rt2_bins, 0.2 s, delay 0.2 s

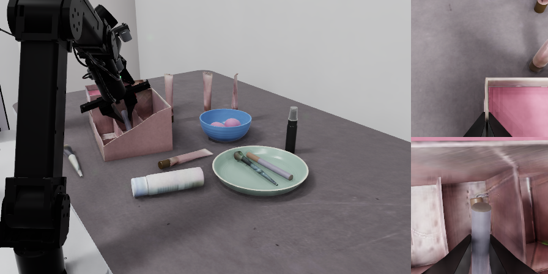R 300 81 60, 37 27 -89, 91 -31 28, 14. L 383 223 111, 63 -13 -77, -21 -98 0, 2. Camera -55 -793 415, 52 75 -40, 82 -57 0

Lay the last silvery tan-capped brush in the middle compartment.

0 128 128 128 128 128 128 179 128 128 128 128 128 128 255
